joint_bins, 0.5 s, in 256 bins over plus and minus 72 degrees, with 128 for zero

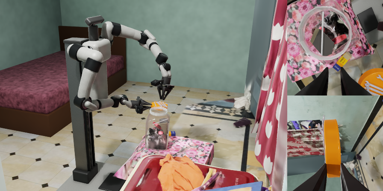R joints 10 26 -72 -106 90 -39 -5, 308 142 185, 83 54 -16, -14 -8 -99, 20. L joints -68 37 -75 -98 5 18 -64, 429 29 297, -10 -26 -96, -89 45 -3, 18. Camera 929 -1646 950, -33 88 -34, 94 35 0

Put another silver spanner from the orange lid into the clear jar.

128 128 128 128 128 128 128 16 160 151 149 155 152 68 120 65
